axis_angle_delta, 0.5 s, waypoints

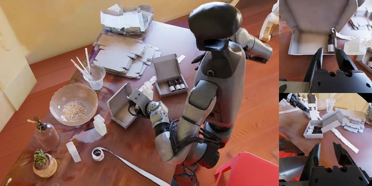R 117 -219 54, 66 65 -38, 70 -71 -1, 33. L 244 100 44, 65 -28 -70, -18 -96 21, 31. Camera -60 646 1005, 28 -51 -81, -88 -48 0

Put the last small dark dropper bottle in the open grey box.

right position: 0.0 0.0 -0.1; rotation: 0.67 0.74 0.03 0.7; gripper: 3.3
left position: 0.7 0.4 0.0; rotation: 0.36 -0.35 0.86 1.4; gripper: 3.2
